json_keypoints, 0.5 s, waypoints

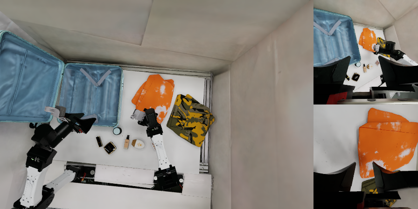R 414 -136 71, 40 41 -82, 89 -37 25, 58. L 360 162 370, 80 -44 -42, -22 -85 47, 95. Camera 321 -192 1170, 16 1 -99, 9 -100 1
{"right": {"points": [365.9, -185.6, 169.3, 379.1, -121.9, 61.1, 449.1, -150.9, 81.0]}, "left": {"points": [264.2, 214.4, 420.5, 346.7, 112.5, 397.4, 372.4, 211.1, 343.1]}}

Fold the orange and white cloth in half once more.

{"right": {"points": [374.7, -176.0, 118.0, 387.6, -113.0, 9.6, 456.8, -141.7, 28.7]}, "left": {"points": [264.2, 214.4, 420.6, 346.7, 112.6, 397.6, 372.5, 211.1, 343.3]}}
